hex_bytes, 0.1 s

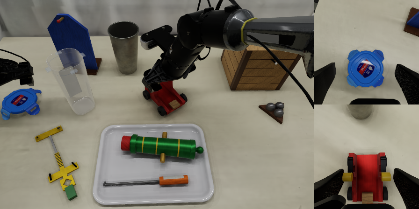R 25 412 418, -24 91 33, 80 0 60, 83. L -371 399 383, -14 89 45, 97 2 26, 99. Camera 484, 1 78 63, 100 -2 0

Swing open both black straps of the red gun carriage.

80A7FB7F78008008005D7800800800800800800000
